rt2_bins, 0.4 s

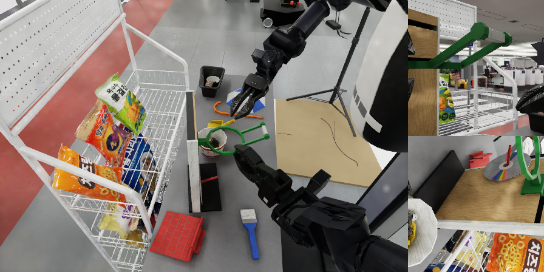R 415 -120 156, 50 73 -47, 82 -57 0, 17. L 405 123 235, 66 -75 1, 1 -1 -100, 29. Camera 433 588 763, 9 -69 -71, -99 -13 -1

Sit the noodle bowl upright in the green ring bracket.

0 133 140 119 120 122 128 206 114 144 128 128 128 128 174
